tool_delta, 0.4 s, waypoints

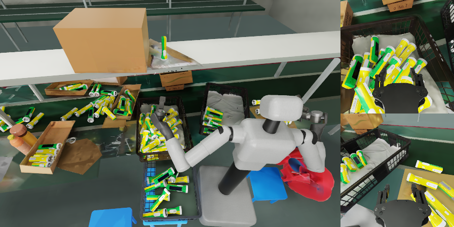R 881 963 928, -45 47 76, 87 5 49, 58. L -46 986 892, 9 66 75, 99 2 -13, 63. Camera 1195, 1 74 67, 100 -1 0

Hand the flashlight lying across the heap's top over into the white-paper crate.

R541406597523474497499 L439425472543489467499
